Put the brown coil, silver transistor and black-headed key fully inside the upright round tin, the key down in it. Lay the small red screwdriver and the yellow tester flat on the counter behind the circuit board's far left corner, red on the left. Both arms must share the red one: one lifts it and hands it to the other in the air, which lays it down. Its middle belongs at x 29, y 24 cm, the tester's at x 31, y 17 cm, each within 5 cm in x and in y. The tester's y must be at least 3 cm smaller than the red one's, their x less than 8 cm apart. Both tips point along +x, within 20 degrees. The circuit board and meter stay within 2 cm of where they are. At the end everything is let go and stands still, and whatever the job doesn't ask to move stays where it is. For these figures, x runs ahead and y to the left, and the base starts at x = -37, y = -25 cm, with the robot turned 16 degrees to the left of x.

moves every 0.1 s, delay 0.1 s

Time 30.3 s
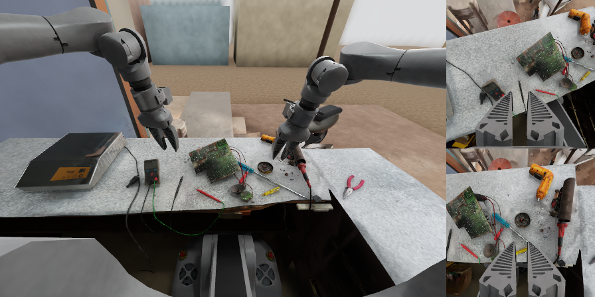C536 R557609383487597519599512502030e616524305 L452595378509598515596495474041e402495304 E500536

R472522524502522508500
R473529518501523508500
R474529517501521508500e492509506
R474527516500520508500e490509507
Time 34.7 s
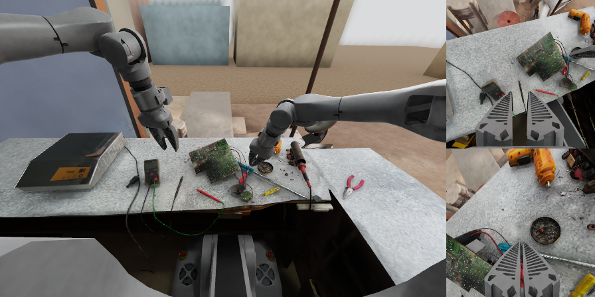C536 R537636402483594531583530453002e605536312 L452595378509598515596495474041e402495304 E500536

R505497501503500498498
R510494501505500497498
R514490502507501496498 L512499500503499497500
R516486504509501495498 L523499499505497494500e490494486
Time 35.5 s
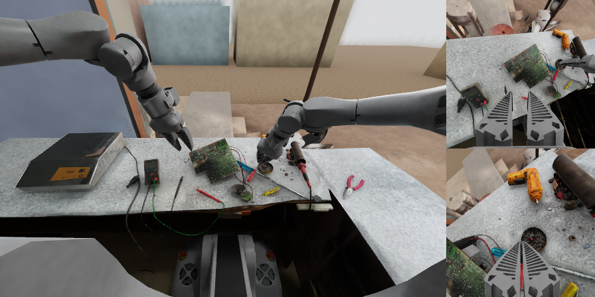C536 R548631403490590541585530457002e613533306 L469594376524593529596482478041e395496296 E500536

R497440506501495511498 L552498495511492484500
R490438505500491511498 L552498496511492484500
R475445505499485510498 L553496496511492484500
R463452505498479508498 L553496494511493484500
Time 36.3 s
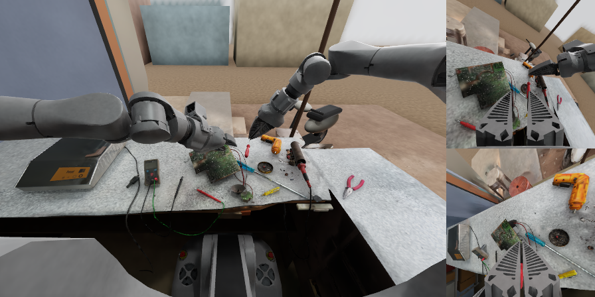C536 R529596405455586523587548492002e604523315 L511589374549562562584448485041e390513294 E500536

R483495497498492501498 L516502496502498495500
R492500498 L505503497
R498499500
R498498501
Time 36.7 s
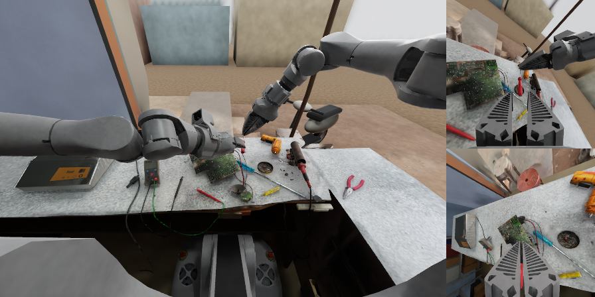C536 R524593404452586516587549500002e592524321 L517590373551557564581443485041e393518298 E500536

R498497501
R498497501
R499498500
hold
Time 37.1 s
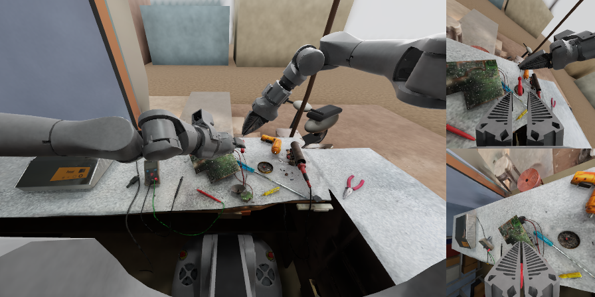C536 R523593404451586516587549500002e591524321 L517590373551557565581443485041e393518298 E500536

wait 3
L504504505499500501500
L508509510498500501500
L511511512
L512511513498500500500
L512510512
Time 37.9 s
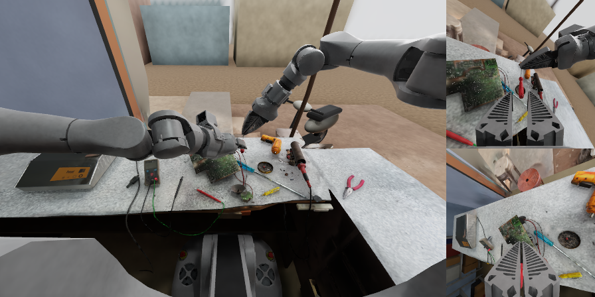C536 R523593404451586516587549500002e591524321 L519594377550559564582444487041e396519302 E500536

L511508511
L507504506
L504501502
L502499500500500499494
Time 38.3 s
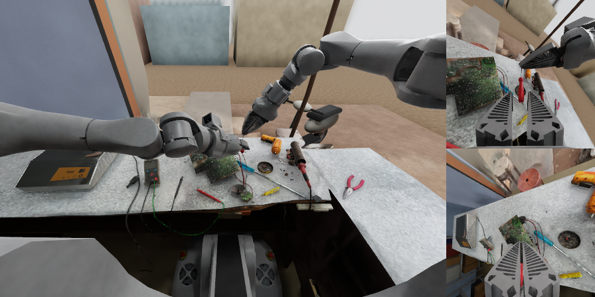C536 R523593404451586516587549500002e591524321 L522597380550559563582444487041e400520306 E500536

L501498501500500499494
L500498501500500499488
L500498501500500500488
L500499501500500500488
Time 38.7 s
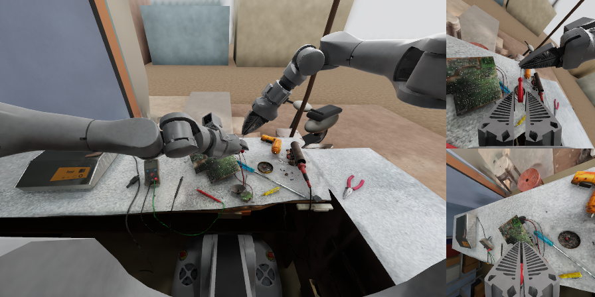C536 R523593404451586516587549500002e591524321 L522597380551559563582444487027e400520306 E500536

L501500500500500500488
L501500500500500500489
L501500500500501500492
L500500500500501500492
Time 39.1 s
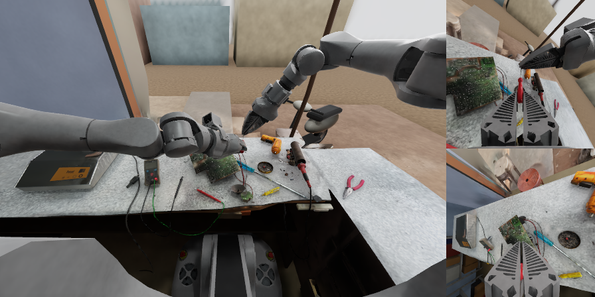C536 R523593404451586516587549500002e591524321 L522597380551559563582444487014e400520306 E500536

L500500499500500500495
L500500499500500500504
hold
hold
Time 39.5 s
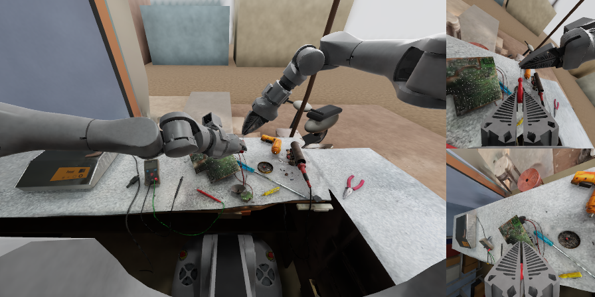C536 R523593404451586516587549500002e591524321 L522597380551559563582444487014e400520306 E500536

hold
hold
R500500500500500500520 L500500500500500500490
R500500500500500500520
R500500500500500500515
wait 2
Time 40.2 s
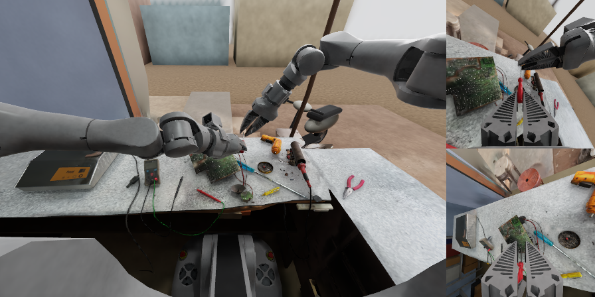C536 R523593404451586516587549500020e592524321 L522597380551559563582444487014e400520306 E500536

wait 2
R506490498
R512479496
R518483490502490497500 L488497497
R520493484505481495500 L477495495
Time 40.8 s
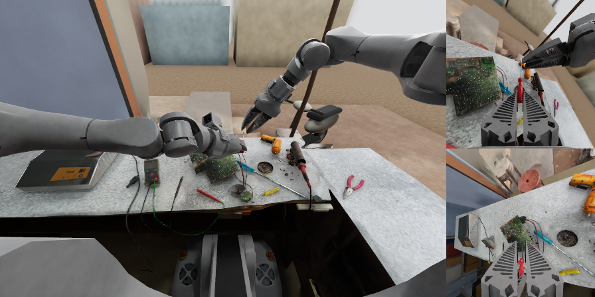C536 R526588403451586516587549503021e592521321 L522596380551559563582444487014e398520305 E500536

R513507479504475494500e486465504 L460495501500500502490
R511512482505472493500e489469503 L450496506500500504490
R512514480507467491500e491474501 L448499522500501507490
R515518475508461490500e499477498 L452504533500502510490
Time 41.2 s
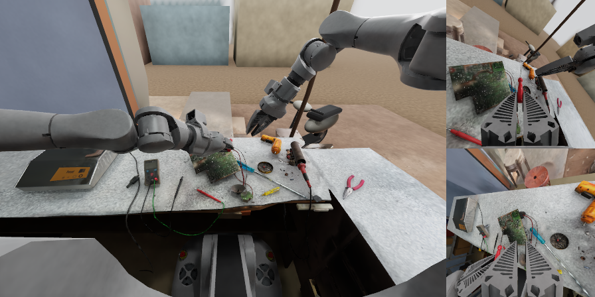C536 R530591399453588510587544524021e589515322 L507595380550561562583447485014e391515295 E500536

R516521471508458489500e505479496 L454504541501502511490
R515522468507456489500e508481495 L458503541501503511490
R513522468507457490505e509485494 L460504541500503511490
R509519473506462491505 L461504541500503511490
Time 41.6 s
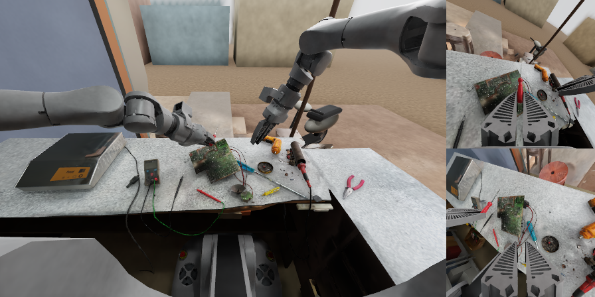C536 R536599391462592500571530563021e590510321 L489599395542568560590460482014e390510294 E500536

R507517480506470493500 L461504542501503512490
R507516484506473494500 L461503542501503512490e513498517
R509517484506473494500 L462503542500503511490e515499519
R509518484506473494500 L461513537499503511490
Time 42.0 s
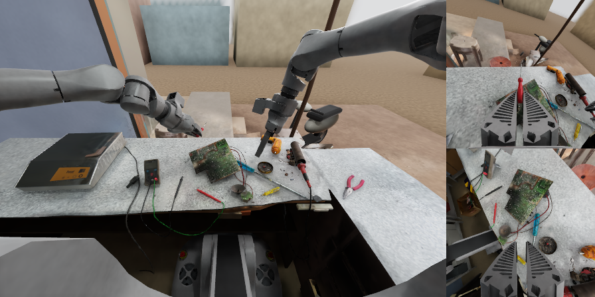C536 R540607383474596493539517591024e594506319 L473599412534573559594474478014e395507300 E500536

R508518483505473494500 L462512537499504512490
R508517484505473494500 L463508539500504512490
R508518484505473494500 L465514539500503511490
R508518484506473494500e510499494 L467521537500502510490
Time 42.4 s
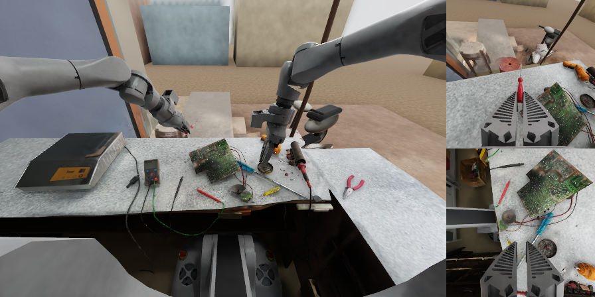C536 R544614377485599493503508600024e597504317 L457605427524579557596489473014e404506308 E500536

R508518484506473494505e510499494 L474533532500502508490
R508519483506474494505 L480543527500502506490
R511527480505477495500 L488549520500501504490
R511535476504480496500 L495551515
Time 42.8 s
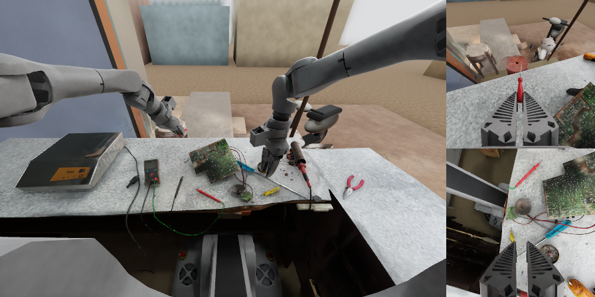C536 R548623371497600497466501594028e601504315 L446618440518581556596499471014e416511318 E500536

R510531479502489498500 L499543508e522530511
R506525483500496500500 L501533504e517525507
R504515491 L502519500
R503507496 L501508500
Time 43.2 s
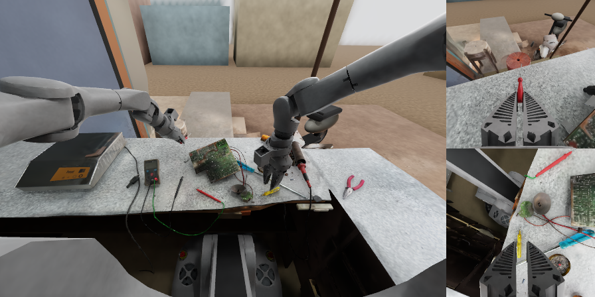C536 R551633364499600500453500588028e603505314 L445632443517581556596500471014e424520322 E500536

R501503499
R501503499
R501503499
R501502499
R501502499
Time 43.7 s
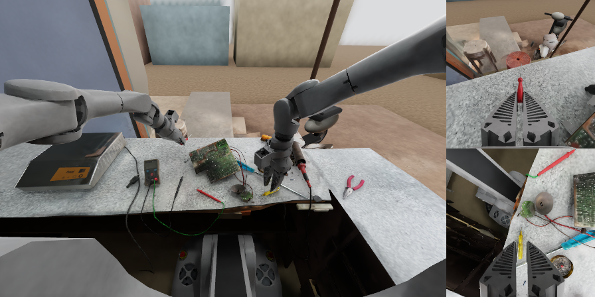C536 R551634364499600500453500588028e604505314 L445633443517581556596500471014e424521322 E500536

hold
hold
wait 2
R500506500500502499500 L500504500499501501490
R500511500501503499500 L500508499
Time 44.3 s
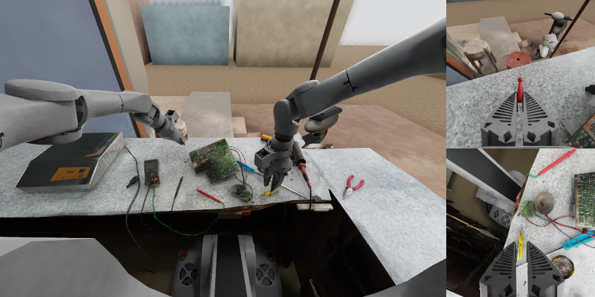C536 R552635363499600500454500589028e604506314 L445633443517581556596500471014e425521322 E500536

R500513499 L501511498
R499513499 L500511498
R498511499 L500509499
R499508500 L499508499
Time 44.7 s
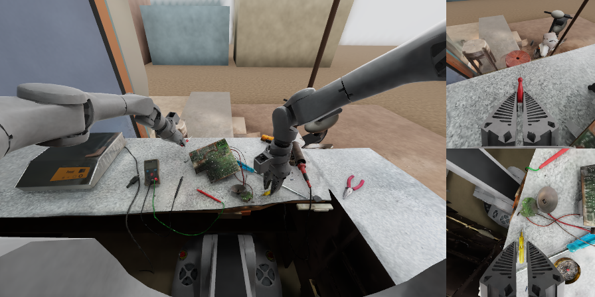C536 R552640363500600501455500589028e603508315 L446637443517581556595501470014e427523323 E500536

R499504501 L499507499
R499503501 L499506499
L500505499
L500504500
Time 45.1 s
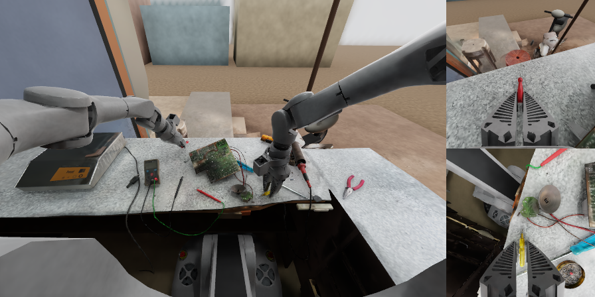C536 R552642363500600500455500590028e603510315 L446639443517581556595501470014e429524323 E500536

R500499502 L500503500
R500499502 L499501499
hold
hold
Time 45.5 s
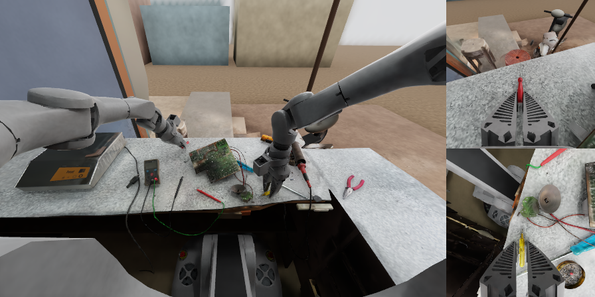C536 R552642363500600500456500590028e603510315 L446640443517581556595501470014e429525324 E500536

hold
hold
R500499501500500500494 L499500500500500500518
R500499500500500500494 L500500500500500500518
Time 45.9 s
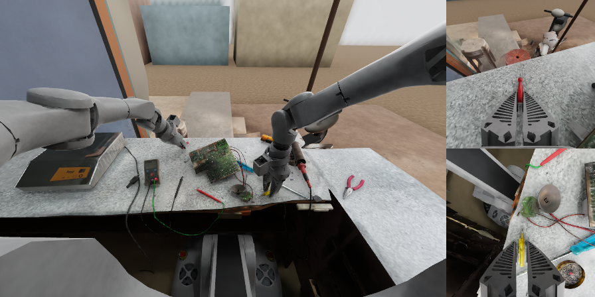C536 R552642363500600500456500590027e603510315 L446640443517581555595501470015e429525324 E500536

R500500500500500500488 L500500500500500500515
R500500500500500500488
R499500499499500500490
R499500499499500500493
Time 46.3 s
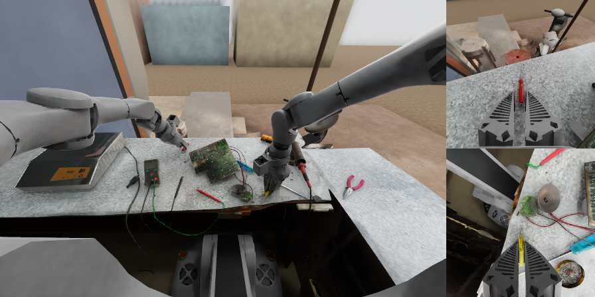C536 R552642363500600501456500590012e602510315 L446640443517581555595501470030e429525324 E500536

R499500499500500500495
R500500499500500500495
R500494500499502501504 L499490494
R500488501499504501500 L497480488
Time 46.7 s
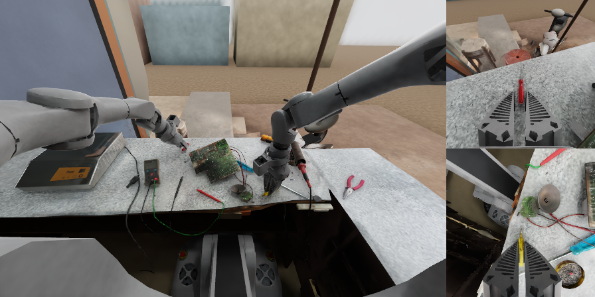C536 R552642363500600500456500590012e602510315 L446640442517582555595501470030e427524323 E500536

R498479502497512501500 L496461486
R498473503496519500500 L497447487
R500468506495524500500 L500439488
R500465505494527501500 L501438488e470475479
